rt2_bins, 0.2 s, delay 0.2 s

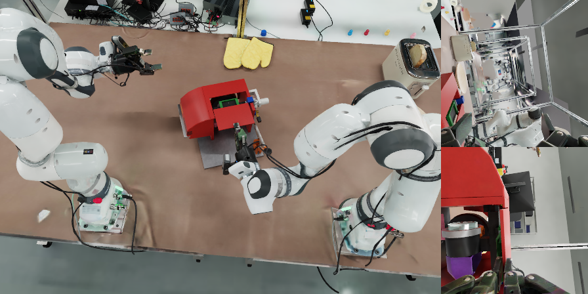R 264 0 197, 95 30 0, -1 0 100, 4. L 440 323 347, 3 -98 22, -15 21 97, 85. Camera -283 28 1110, 44 3 -90, 9 -100 1

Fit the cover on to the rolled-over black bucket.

0 130 129 128 128 128 128 255 128 128 128 128 128 128 0
